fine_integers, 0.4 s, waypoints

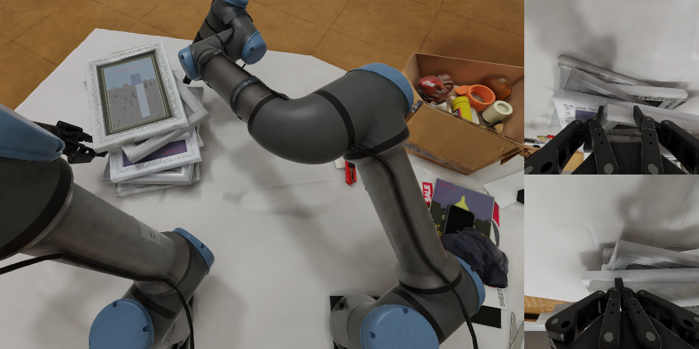R 719 263 109, -16 59 -79, -97 -26 0, 0. L 455 486 109, 32 -46 -83, 82 58 -1, 51. Camera 79 -5 754, 42 1 -91, 2 -100 0
71880,26317,10940,-21060,16108,7124,15,45469,48575,10910,11860,23022,-3710,5102

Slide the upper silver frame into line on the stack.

72532,26785,10878,-21519,15659,7288,17,45334,47682,10979,11335,23235,-3558,5021
